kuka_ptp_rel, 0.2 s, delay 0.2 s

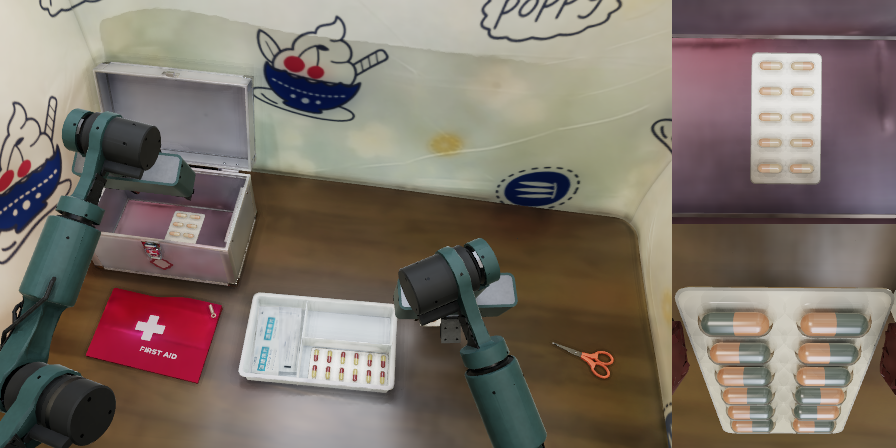R joints 136 -120 75 69 -16 -107 21, 496 -187 87, 27 2 -96, -7 100 0, 58. L joints 15 114 -100 -37 20 88 -8, 671 261 148, 41 -4 -91, -11 -99 0, 79. Camera 63 -44 924, 58 2 -82, 4 -100 0

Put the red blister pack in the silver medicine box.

R: PTP_REL {A1 3.76, A2 0.04, A3 -0.86, A4 -2.74, A5 7.62, A6 -0.01, A7 -11.58}
R: GRIP(51.6)
L: GRIP(78.6)
